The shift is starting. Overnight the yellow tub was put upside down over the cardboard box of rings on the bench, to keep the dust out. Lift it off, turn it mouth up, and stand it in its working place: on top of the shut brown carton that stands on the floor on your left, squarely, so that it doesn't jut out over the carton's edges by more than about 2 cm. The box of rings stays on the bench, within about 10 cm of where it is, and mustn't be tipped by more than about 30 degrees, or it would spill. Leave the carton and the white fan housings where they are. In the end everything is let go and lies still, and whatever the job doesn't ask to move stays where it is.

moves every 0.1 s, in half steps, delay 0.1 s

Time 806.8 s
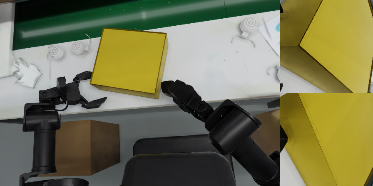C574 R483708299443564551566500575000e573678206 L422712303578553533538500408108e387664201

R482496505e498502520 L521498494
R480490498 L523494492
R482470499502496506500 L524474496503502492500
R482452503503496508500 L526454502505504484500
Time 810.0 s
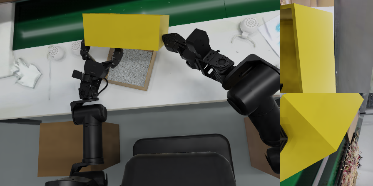C574 R488673334434543561567499574000e576674233 L434671347531479593595507470108e419681206

R485494491 L528496502495490486500e497500486
R485494491 L528500498497498492500e473494492
R485494489 L531504494
R485494489e508496505 L531504494500506500500
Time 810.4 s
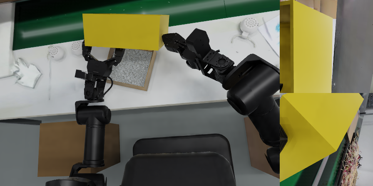C574 R488673334434543561567499574000e576674233 L433670348523479595597500476108e419681205

R485494489e508496505 L531504494500506500500
R485494491 L529504494500506500500
R483494491 L529504494500506500500
R483494489 L529504494500506500500
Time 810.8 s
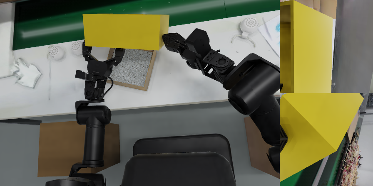C574 R488673334434543561568499574000e577673233 L434670348523479595597500476108e418681205

R483494489 L529504494498506502500
R483494487 L529504494498506502500
R483494487 L529504494500506500500
R483494489 L529504494500508500500
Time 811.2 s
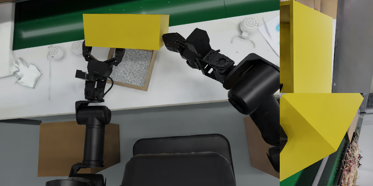C574 R488673334434543561568499574000e577673233 L434670348523479595597500477108e418681205

R483494489 L528504496500508500500
R483494489 L528504496500506502500
R481494486 L526504496500506502500
R481494486 L527504494500506500500
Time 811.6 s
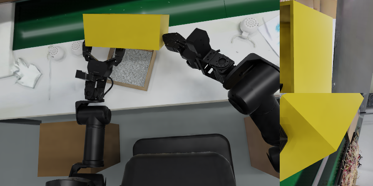C574 R488673334434543561568499574000e577673233 L434670348523479595597500477108e418681205

R483494489 L527504494500506500500
R483494489 L515506489498504500460
R481494486 L501508484498500500460
R481494486 L493508483500498500460
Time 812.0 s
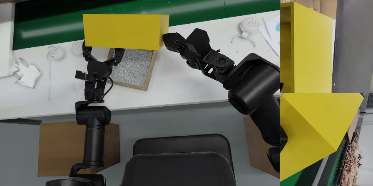C574 R488673334434543562568499574000e577673233 L432671347521479595598500478096e417681204

R483494487 L493508487500498500460e477492490
R481494486500494504500 L501506490500500500460e473492492
R481494486500494504500 L503506492500500502460
R485496487 L498506494500500502460
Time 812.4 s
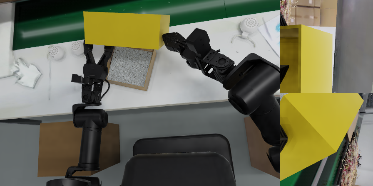C574 R489672334434543562568498573000e577673233 L425671346515479596599499484046e414680202

R485496483498494504500 L496506496500500502460
R489496481498494504500 L490504499500500502466
R491496481498494504500 L486504501498498500478
R498496480500494504500 L496504502498500500492
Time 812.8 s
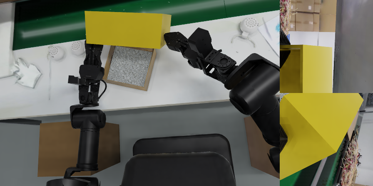C574 R489672334434543562568499573000e578673232 L421672346513479597599500486004e413679202

R509498485e523494492 L496504502e484494503
R536492479e536492481 L498490500e480492498
R560486477 L500476500
R543490483 L500478500
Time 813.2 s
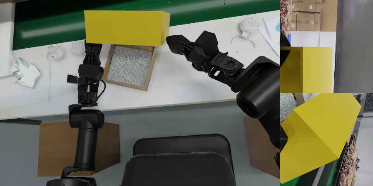C574 R494670329431541560566500575000e583672229 L421671346513481597599500486004e410678202

R539472485 L498444498
R544446477 L498406498
R543418487 L498372496508500501497
R526410496 L500368496508502501497
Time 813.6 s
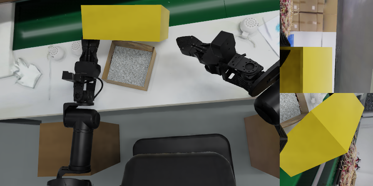C574 R501664326432543559566501575000e585671228 L421663347513482598599500487004e408677200

R510436503 L500414496506502500497
R504468506 L500454496506500500497e504502500
L500484498e512506501
L500480498
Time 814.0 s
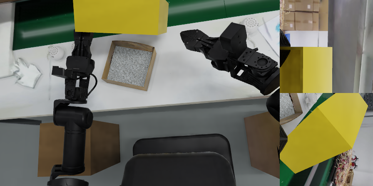C574 R503654325432542560566500575000e582671234 L421652347514482597599501486004e404676200

L498476496
L500480498
L498484498
L500490498
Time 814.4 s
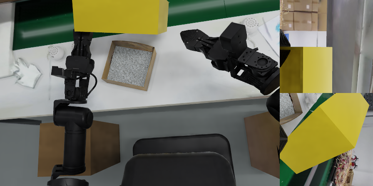C574 R503654326432542560566500575000e582671234 L421650346514480597599501486004e405676200

L500492498
hold
hold
hold
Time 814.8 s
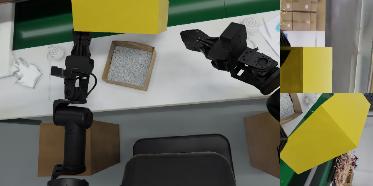C574 R503654326432542560566500575000e582671234 L421649346514480597599500486004e403675200

hold
L492472499495500510497
L486444499490500521497
L476420496490500531497
L472416496487500535497
L466420495485502537497
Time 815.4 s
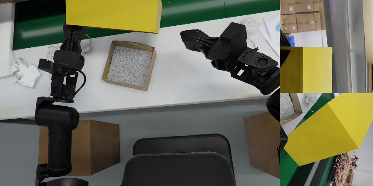C574 R503654326432542560566500575000e582671234 L418639346516490598598514485004e394669201

L460420495485502537497
L454430494483504537497e432428529
L450438494481504537497e436422529
L444444492481504533497
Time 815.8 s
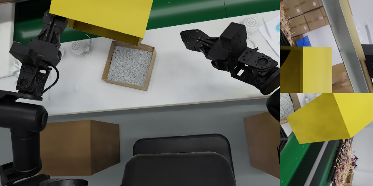C574 R503654326432542560566500575000e582671234 L411626345521508597591535478004e379655206

L441448489481506533497
L435460485479508533497
L429466482479508533497
L430472476480510531497
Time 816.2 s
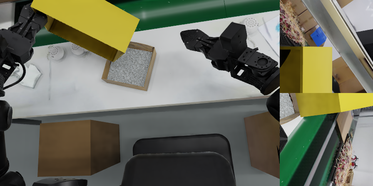C574 R503654326432542560566500575000e582671234 L402616341526529592576552462004e368635208

L430478471478512528497
L433482465480514527497
L433484459480514527497
L438492451480516525497
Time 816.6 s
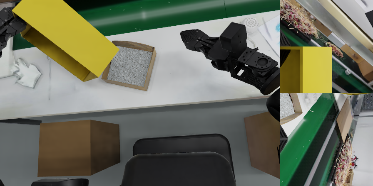C574 R503654326432542560566500575000e582671234 L392613332530548582558559444004e364624207

L444494448482518525497
L448504444484520523497
L454506440484522521497
L465504463489512511497
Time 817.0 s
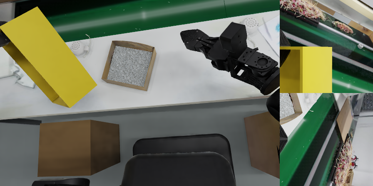C574 R503654326432542560566500575000e582671234 L384614319534563569535560428004e363621206

L469510463491510509497
L472520446489518515497
L475518456491512511497
L477522460493512510497
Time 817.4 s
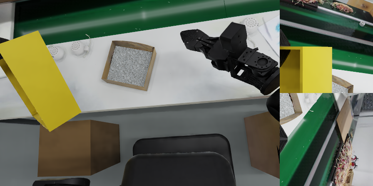C574 R503654326432542560566500575000e582671234 L381616310536571561521558421004e364623205

L482532446493518512497
L480534450491514509497
L484532453493514512497
L486538445493518513497e504508474
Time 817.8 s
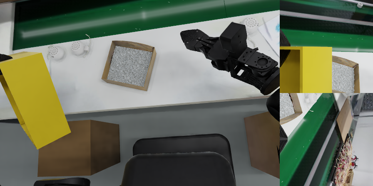C574 R503654326432542560566500575000e582671234 L379622300537577553503556417004e365626202

L488540447493516512497e502506468
L488540445493516512497
L493544441493520512497
L496540446493518512497
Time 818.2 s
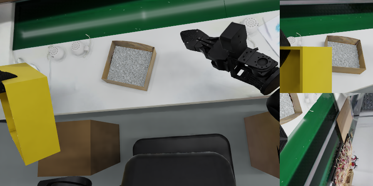C574 R503654326432542560566500575000e582671234 L378629289537581546487553416004e365628198

L496540446495518512497e504488454
L497542442495520514497
L494544443493518513497
L498542444495518514497
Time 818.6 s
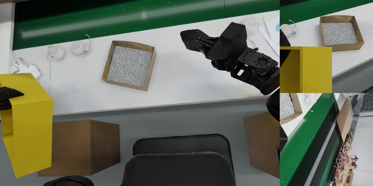C574 R503654326432542560566500575000e582671234 L379638276535586537467549419004e367628189

L498542442495520514497
L498540444495518512497
L500542444497518514497
L500544442497520514497
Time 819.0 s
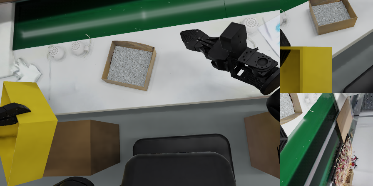C574 R503654326432542560566500575000e582671234 L380645266532589532452545425004e368626181

L500540448497518514497e511480461
L500540448497518514497
L498544442497520516497
L498542448497518514497
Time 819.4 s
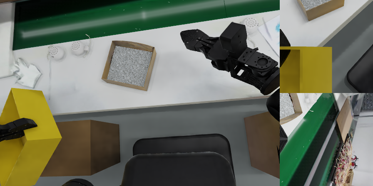C574 R503654326432542560566500575000e582671234 L381654254527592528434538436004e372624172

L500542450499518514497e515480463
L498548446499520516497e519478459
L496542448497518514497
L498546454499516514497
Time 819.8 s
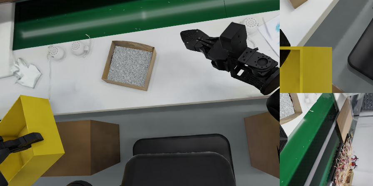C574 R503654326432542560566500575000e582671234 L381662244521595525421532447004e376623165

L498554452501518516497
L497550456501518514497e523494468
L497552460503518512497e520494469
L491556455501518514497
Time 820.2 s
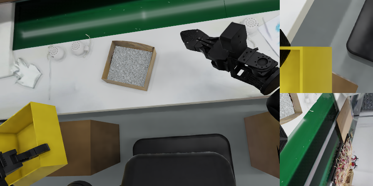C574 R503654326432542560566500575000e582671234 L382672235515596525411524462004e381626159

L491562455501516516497
L497562464503516514497
L495564465505516514497
L491560463507518515497e547444439
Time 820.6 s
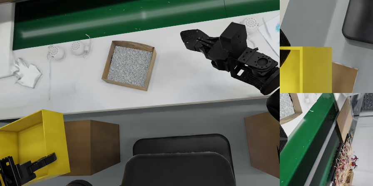C574 R503654326432542560566500575000e582671234 L383684228509596526405517473004e387628153

L481544466505516514497e542446447
L473556460505518518497e563478443
L471566458506522521497e587502437
L473574458508524523497e608476426
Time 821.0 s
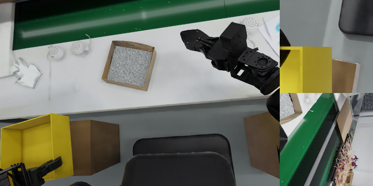C574 R503654326432542560566500575000e582671234 L382692224506596527403512480004e393623147

L482556471509520519497e587456439
L490564475507520515497e570438449
L496574480505520510497e547438468
L504580480502514506497e519454485
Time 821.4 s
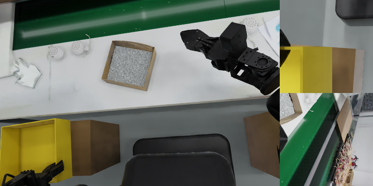C574 R503654326432542560566500575000e582671234 L377705219498595531400501492004e404618138

L505554484
L495552492
L484562503
L488574505
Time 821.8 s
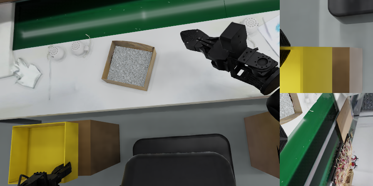C574 R503654326432542560566500575000e582671234 L379715217499595530400501494004e405615138

L492552505e481508511
L490552503e479508512
L486564503
L490572499
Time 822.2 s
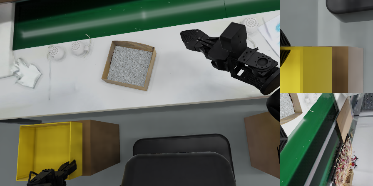C574 R503654326432542560566500575000e582671234 L378729217499595530400501494004e401619140

L494552504
L492542505
L488540503
L488538503
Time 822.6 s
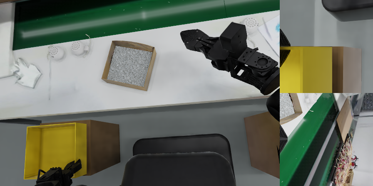C574 R503654326432542560566500575000e582671234 L379739217500595530400502494004e399624142

L490532503
L488524505e487504509
L488520505e487500509
L488516501
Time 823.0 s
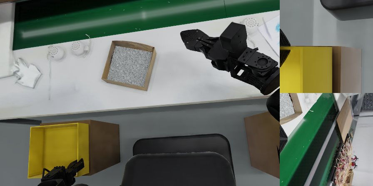C574 R503654326432542560566500575000e582671234 L379744217500595531400502494004e398626144

L490514499
L490512503
L490514501
L492514499
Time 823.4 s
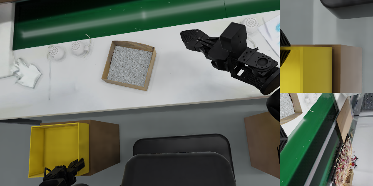C574 R503654326432542560566500575000e582671234 L378746218499595531400501494004e397627145

L494512498
L496510498
L496506498
L496506496
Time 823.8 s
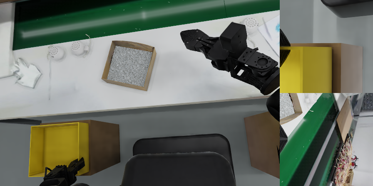C574 R503654326432542560566500575000e582671234 L377747218498595531400500494004e397628145

L496506496
L496504496
L496504496
L496504498
L496504498
L496504496
L496504496
L496504496
L496504496
L496504496
L498502498500500500532
L498500498500500500532
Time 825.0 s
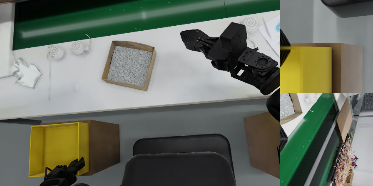C574 R503654326432542560566500575000e582671234 L377747218499595531400501494008e397628145

L498488496500500500526
L496478494500500502510
L497452490
L497430486
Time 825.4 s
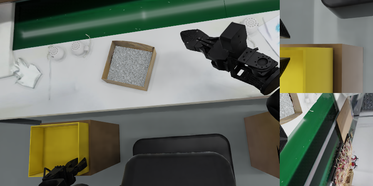C574 R503654326432542560566500575000e582671234 L378744218499595531400501494034e398625144

L493412483
L493404481
L493406481e519416481
L491410483e519414487
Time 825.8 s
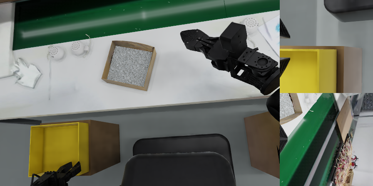C574 R503654326432542560566500575000e582671234 L379727215499595532400502493034e402615139

L489448487
L490482493
hold
hold
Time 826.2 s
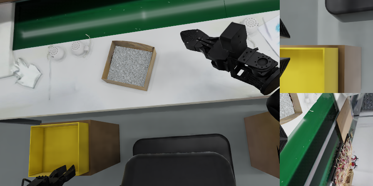C574 R503654326432542560566500575000e582671234 L378718213499595531400501494034e404605138

L496500500
L496500500
hold
hold
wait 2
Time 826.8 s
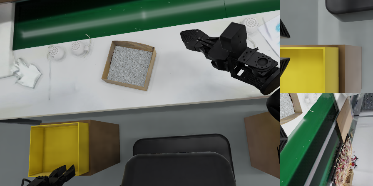C574 R503654326432542560566500575000e582671234 L378718213498595531400500494034e404605138

hold
hold
hold
hold
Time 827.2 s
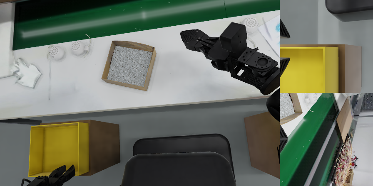C574 R503654326432542560566500575000e582671234 L378718213498595531400500494034e404605138

hold
hold
hold
hold
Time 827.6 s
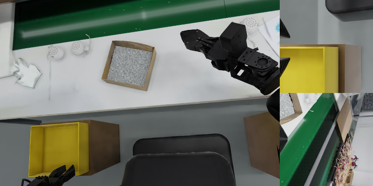C574 R503654326432542560566500575000e582671234 L378718213498595531400500494034e404605138

done
